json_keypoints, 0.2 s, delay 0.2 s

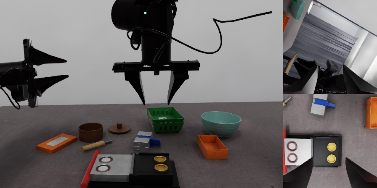R 283 -63 173, 25 -5 -97, -8 -100 3, 50. L 394 156 226, 19 -98 7, 45 15 88, 38. Camera -224 4 307, 97 -7 -23, -7 -100 0
{"right": {"points": [253.4, -57.4, 288.6, 286.2, -28.3, 171.6, 280.5, -97.6, 173.5]}, "left": {"points": [370.9, 273.1, 217.4, 406.5, 160.0, 251.7, 380.7, 151.2, 200.5]}}

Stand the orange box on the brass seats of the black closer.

{"right": {"points": [276.6, -106.0, 288.3, 309.5, -70.2, 172.2, 304.0, -146.2, 172.2]}, "left": {"points": [370.8, 273.4, 217.6, 406.7, 160.4, 252.4, 380.4, 151.4, 200.1]}}
